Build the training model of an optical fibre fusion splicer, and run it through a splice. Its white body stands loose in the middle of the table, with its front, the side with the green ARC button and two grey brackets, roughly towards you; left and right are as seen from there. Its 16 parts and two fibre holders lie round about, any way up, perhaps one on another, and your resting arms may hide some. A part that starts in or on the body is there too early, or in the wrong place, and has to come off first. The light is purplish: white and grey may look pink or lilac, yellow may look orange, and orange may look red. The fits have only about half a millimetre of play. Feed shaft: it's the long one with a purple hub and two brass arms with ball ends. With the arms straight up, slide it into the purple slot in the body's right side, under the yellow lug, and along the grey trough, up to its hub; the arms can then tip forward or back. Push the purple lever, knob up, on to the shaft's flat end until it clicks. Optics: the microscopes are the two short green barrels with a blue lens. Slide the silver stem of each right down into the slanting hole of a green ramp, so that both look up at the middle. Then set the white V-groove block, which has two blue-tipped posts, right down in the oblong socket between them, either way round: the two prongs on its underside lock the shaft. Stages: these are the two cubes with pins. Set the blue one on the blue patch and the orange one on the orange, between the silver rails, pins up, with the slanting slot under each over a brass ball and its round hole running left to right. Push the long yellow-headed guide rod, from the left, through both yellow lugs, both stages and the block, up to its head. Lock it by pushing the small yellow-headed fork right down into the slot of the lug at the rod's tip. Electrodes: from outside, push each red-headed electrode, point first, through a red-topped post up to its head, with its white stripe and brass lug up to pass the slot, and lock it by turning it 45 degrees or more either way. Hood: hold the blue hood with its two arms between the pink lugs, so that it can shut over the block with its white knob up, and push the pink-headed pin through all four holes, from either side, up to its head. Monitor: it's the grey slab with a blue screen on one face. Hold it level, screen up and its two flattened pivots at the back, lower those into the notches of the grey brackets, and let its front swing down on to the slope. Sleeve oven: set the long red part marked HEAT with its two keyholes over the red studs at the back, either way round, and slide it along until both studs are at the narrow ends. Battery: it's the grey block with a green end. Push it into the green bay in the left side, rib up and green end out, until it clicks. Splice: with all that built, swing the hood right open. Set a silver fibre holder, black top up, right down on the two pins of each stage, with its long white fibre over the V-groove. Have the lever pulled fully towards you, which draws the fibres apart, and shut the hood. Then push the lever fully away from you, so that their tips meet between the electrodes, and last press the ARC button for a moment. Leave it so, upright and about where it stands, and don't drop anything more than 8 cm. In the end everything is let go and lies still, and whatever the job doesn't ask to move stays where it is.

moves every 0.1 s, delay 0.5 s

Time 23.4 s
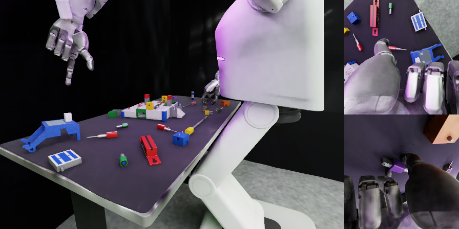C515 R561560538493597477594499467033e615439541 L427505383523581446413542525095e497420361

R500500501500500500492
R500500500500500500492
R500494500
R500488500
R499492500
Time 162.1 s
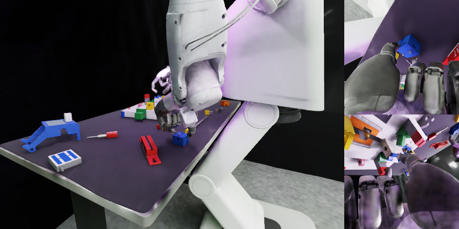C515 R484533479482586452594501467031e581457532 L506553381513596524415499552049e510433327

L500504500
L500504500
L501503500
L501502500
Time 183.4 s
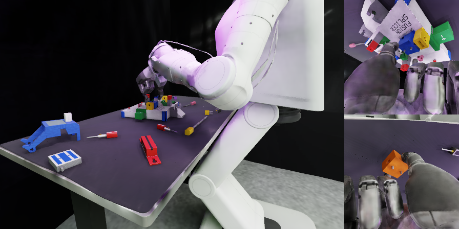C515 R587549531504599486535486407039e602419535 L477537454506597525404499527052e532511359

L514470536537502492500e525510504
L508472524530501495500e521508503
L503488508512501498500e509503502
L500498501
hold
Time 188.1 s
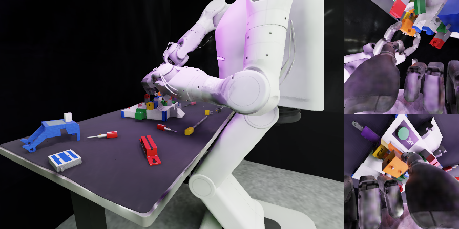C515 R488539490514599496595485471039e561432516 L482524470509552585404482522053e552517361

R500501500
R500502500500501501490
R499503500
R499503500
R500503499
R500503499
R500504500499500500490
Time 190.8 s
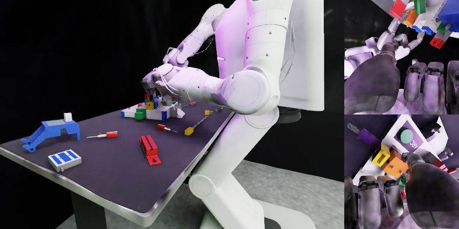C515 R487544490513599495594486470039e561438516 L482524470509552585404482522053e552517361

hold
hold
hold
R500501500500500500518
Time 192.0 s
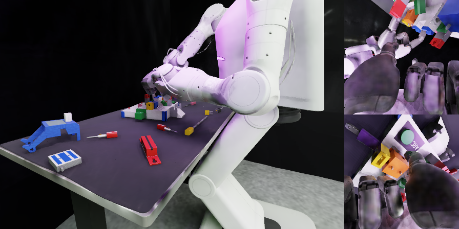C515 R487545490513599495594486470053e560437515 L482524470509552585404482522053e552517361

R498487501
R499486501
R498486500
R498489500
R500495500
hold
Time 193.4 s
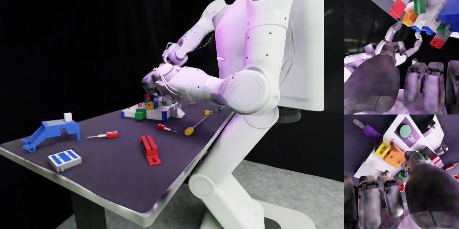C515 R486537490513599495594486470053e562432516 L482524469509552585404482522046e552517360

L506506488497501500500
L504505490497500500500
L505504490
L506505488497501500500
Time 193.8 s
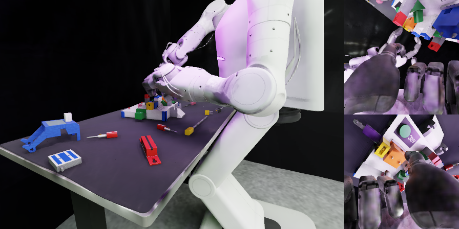C515 R486537490513599495594486470053e562432516 L484526464510555583405482524039e552515355

L506505488497501500500e498493484
L506505488497501500500e497493484
L506506488
L505506488497501500500
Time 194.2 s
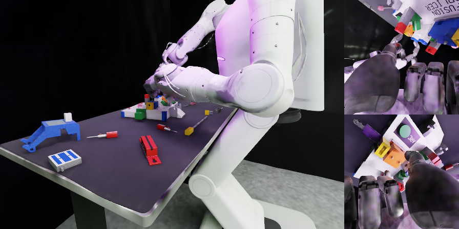C515 R486537490513599495594486470053e562432516 L487528460511559580405483525039e553513349

L506505488497501500500
L505504490
L505504491498500500500
L506504489497501500500
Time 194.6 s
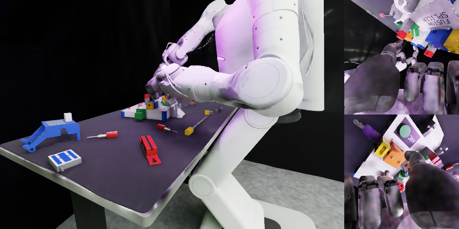C515 R486537490513599495594486470053e562432516 L489531455512562578405484527039e553511343

L506506488497501500500
L506506488497501500500
L506505488e499491487
L506505488497501500500
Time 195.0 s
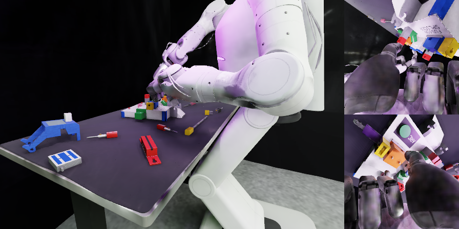C515 R486537490513599495594486470053e562432516 L492532450513564575405485529039e555509339

L506505489497501500500
L505504490498500500500
L505504490498500500500
L505505489497501500500
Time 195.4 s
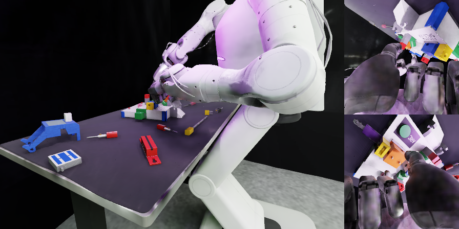C515 R486537490513599495594486470053e562432516 L494534445514567573406486531039e556507335

L506505488497501500500
L506505488497501500500
L506505488497501500500
L506505489497501500500
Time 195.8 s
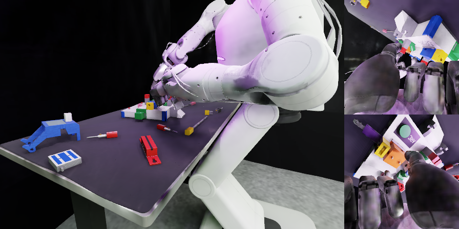C515 R486537490513599495594486470053e562432516 L497536441514570570406487532039e557503330

L506505489
L505504490498501500500
L505505490497501500500
L506505489
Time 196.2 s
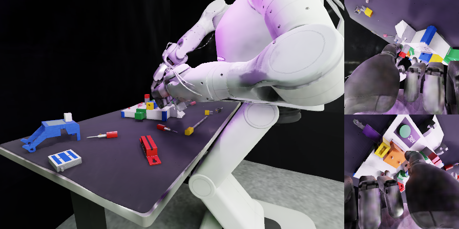C515 R486537490513599495594486470053e562432516 L499539436515573566407489534039e558500326

L507505488497501500500
L506505488497501500500
L506505488497500500500
L506505489497501500500
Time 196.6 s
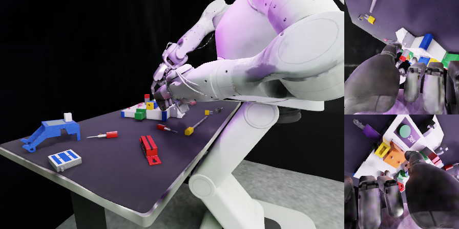C515 R486537490513599495594486470053e562432516 L501541431516576563407490535039e559497323

L506506488497501500500
L505504490
L505504490498501500500e498489492
L506505489497501500500e497488491
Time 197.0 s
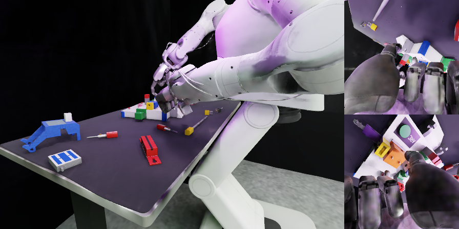C515 R486537490513599495594486470053e562432516 L504543426517578560407492537039e561493320

L506505489497500500500
L506505489497500500500
L505505488497501500500
L505505488497501500500
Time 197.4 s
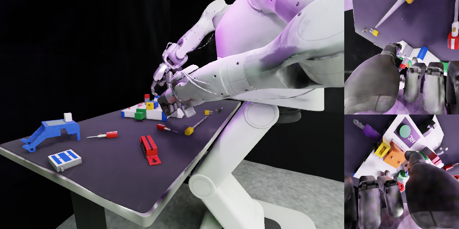C515 R486537490513599495594486470053e562432516 L506545421518580557408493538039e562490317

L506505489497501500500
L506504490
L505503491498501500500
L504503492e496490494
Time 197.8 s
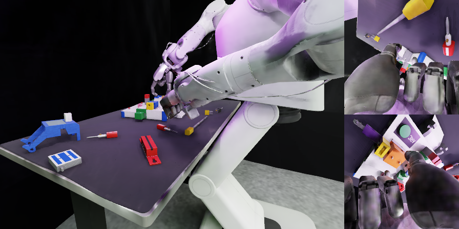C515 R486537490513599495594486470053e562432516 L509547416518583553408495539039e562485314

L504504492498501500500e496490495
L504504492
L503503494499500501500
L503502495499500501500
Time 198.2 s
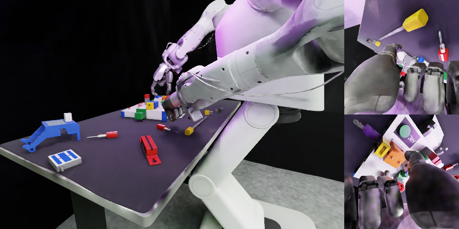C515 R486537490513599495594486470053e562432516 L511548412519584550409496540039e563482312

L503502495498500500500
L502502495e495493497
L502502495e494493497
L502502496
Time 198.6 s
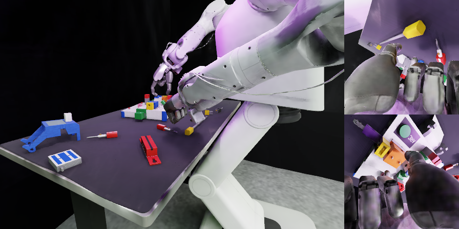C515 R486537490513599495594486470053e562432516 L513550409519586548409497541039e562479310

L502501497499500500500
L502501497
L501502497
L501501497499501500500
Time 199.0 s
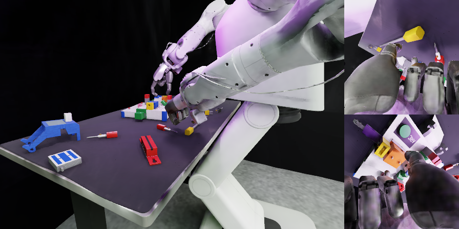C515 R486537490513599495594486470053e562432516 L514551407519586547409497542039e562477309

L501501497
L502501497
L502501497e495494498
L502501497499500500500e494494498
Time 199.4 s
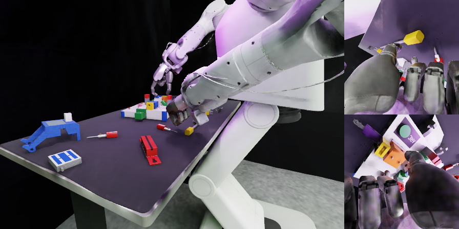C515 R486537490513599495594486470053e562432516 L514551406519587546409498542039e562475308

L502502497
L501502497
L501501498
hold
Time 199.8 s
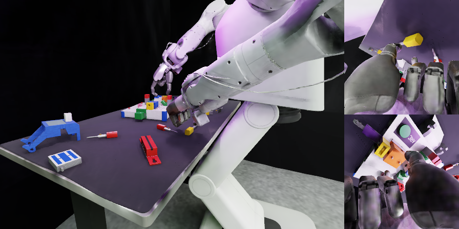C515 R486537490513599495594486470053e562432516 L515552404519587545410498543039e562474308

hold
hold
hold
L500503500499500500494
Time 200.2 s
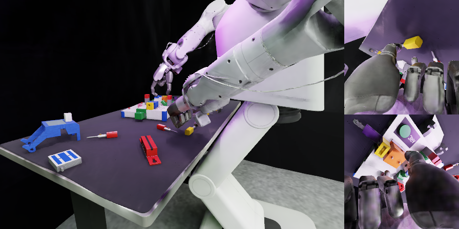C515 R486537490513599495594486470053e562432516 L516552403520588544409499542039e561473307

L500506501499500500494
L500506501
L499505501
L499505501
L500505501
L500503501e492498500
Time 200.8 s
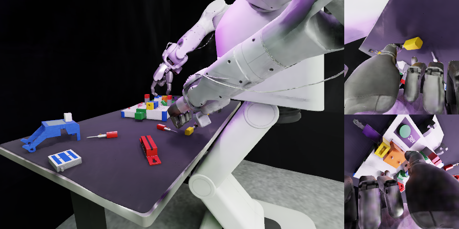C515 R486537490513599495594486470053e562432516 L516554404520588543410499543034e561474308

L500502501e491497499
L500503500
L500504500
L500504501
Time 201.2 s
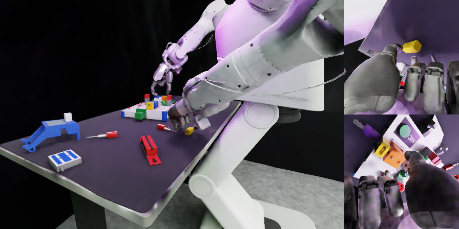C515 R486537490513599495594486470053e562432516 L516556404520588543410499543034e560475308

L500504501
L500503501
L500503501e494499500
L500502500e493498499
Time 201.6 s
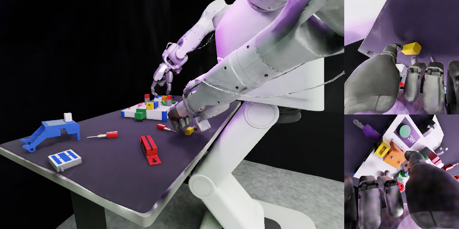C515 R486537490513599495594486470053e562432516 L516557404520588543409499543034e558475308

L500502500
L500504500
L500504500
L500502501
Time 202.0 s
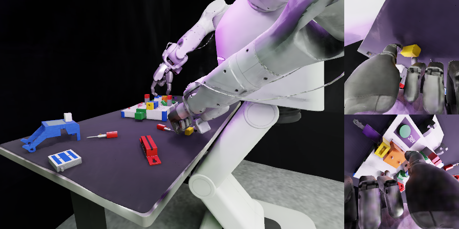C515 R486537490513599495594486470053e562432516 L516558405520588543410499543034e558476309

hold
Le495498499
Le495498499
hold
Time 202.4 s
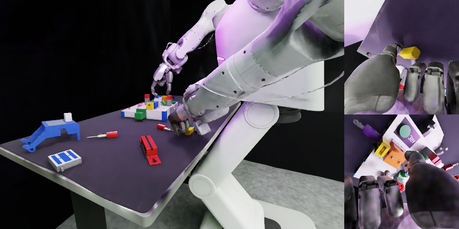C515 R486537490513599495594486470053e562432516 L516560405520588543409499542034e556476309

hold
hold
L500500500500500500475
L500500500500500500475
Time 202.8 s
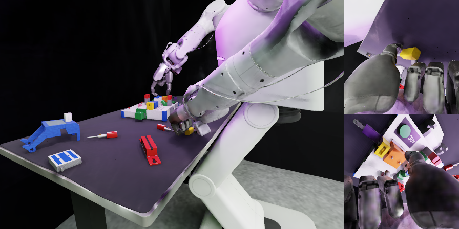C515 R486537490513599495594486470053e562432516 L516560405520588543410499543034e556476309

L500500500500500500493
L500500500500500500493
L500500500500500500493
L500494500
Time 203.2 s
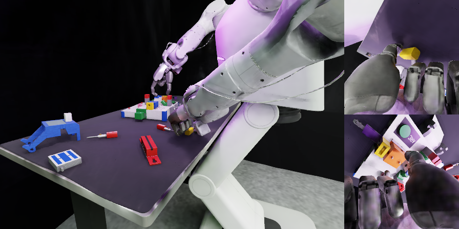C515 R486537490513599495594486470053e562432516 L516560405520588543409499543017e555476309

L500488500
L501492500
L501493499
L500488499
L501486500
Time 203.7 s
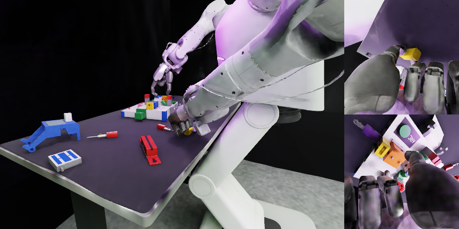C515 R486537490513599495594486470053e562432516 L516559405519588544409499542017e555475309

L501488500
L501494499
hold
hold
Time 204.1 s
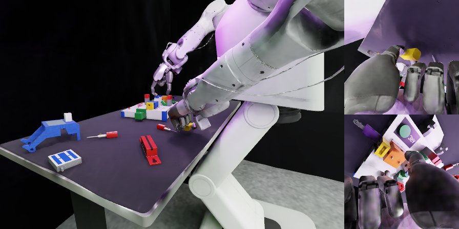C515 R486537490513599495594486470053e562432516 L516554405519588544409499542017e555472307

hold
hold
R489488492498496501500e500500499
R469460478494490502500e498498498
